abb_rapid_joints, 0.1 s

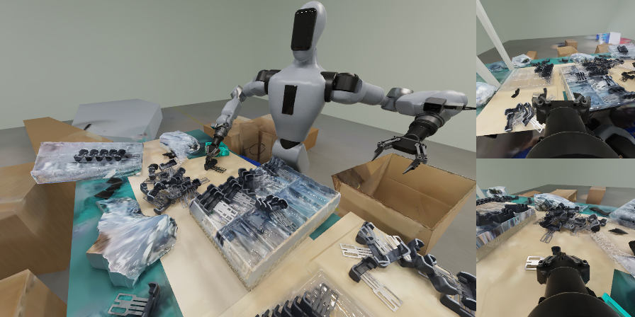R joints -114 36 48 124 57 -21 7, 376 -355 36, 76 10 -64, 12 -99 0, 5. L joints 134 -51 -112 -124 -52 34 50, 302 432 272, 74 -34 -58, -42 -91 -1, 90. Camera 986 318 582, -70 -51 -50, -58 81 0
T_ROB_R: MoveAbsJ [-114.3,35.7,48.3,123.8,56.5,-21.3,7.4], vmax, fine, tool0;
T_ROB_R: g_MoveTo 4.9;
T_ROB_L: MoveAbsJ [133.6,-51.4,-111.8,-124.3,-52.1,33.7,50.2], vmax, fine, tool0;
T_ROB_L: g_MoveTo 89.8;

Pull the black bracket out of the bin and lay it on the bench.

T_ROB_R: MoveAbsJ [-114.3,35.7,48.2,123.8,56.5,-21.3,7.5], vmax, fine, tool0;
T_ROB_R: g_MoveTo 28.4;
